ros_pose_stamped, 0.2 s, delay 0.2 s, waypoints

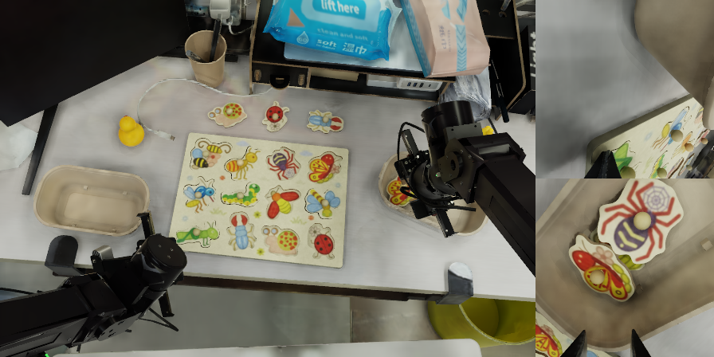R 322 -239 79, 23 6 -97, -89 -38 -23, 24. L 235 147 19, 63 -14 -76, 77 17 61, 0. Camera -3 -2 850, 40 -1 -91, 3 -100 2
right_pose: {position: {x: 0.3222, y: -0.2393, z: 0.0787}, orientation: {x: -0.828, y: 0.548, z: -0.082, w: 0.088}}
right_gripper: {position: 0.0239}
left_pose: {position: {x: 0.2350, y: 0.1470, z: 0.0187}, orientation: {x: 0.623, y: 0.703, z: 0.167, w: 0.300}}
left_gripper: {position: 0.0000}

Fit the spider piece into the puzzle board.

right_pose: {position: {x: 0.3262, y: -0.2756, z: 0.0782}, orientation: {x: -0.861, y: 0.490, z: -0.101, w: 0.094}}
right_gripper: {position: 0.0246}
left_pose: {position: {x: 0.2348, y: 0.1470, z: 0.0187}, orientation: {x: 0.623, y: 0.702, z: 0.168, w: 0.300}}
